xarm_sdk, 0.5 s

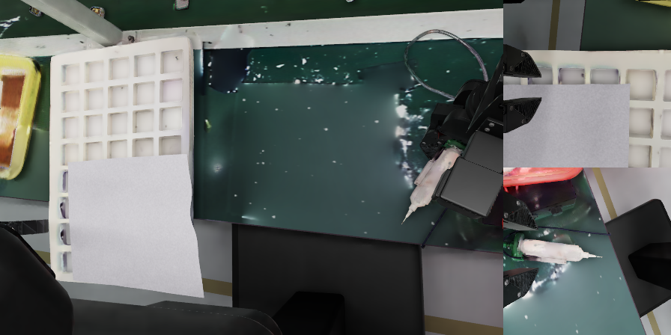R 216 -280 101, -23 11 -97, 43 90 1, 48. L 87 456 101, 1 -11 -99, 8 -99 11, 27. Camera 154 -194 717, 7 32 -95, 2 -95 -32
right.set_servo_cartesian([216.2, -280.3, 100.8, 179.7, -15.0, 154.8])
right.set_gripper_position(377)
left.set_servo_cartesian([87.3, 456.2, 101.1, 173.7, 0.2, 4.7])
left.set_gripper_position(215)

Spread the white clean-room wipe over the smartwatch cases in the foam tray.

right.set_servo_cartesian([216.3, -280.3, 100.9, 179.7, -15.0, 154.8])
right.set_gripper_position(382)
left.set_servo_cartesian([88.1, 455.9, 107.9, 173.6, 0.1, 4.7])
left.set_gripper_position(220)
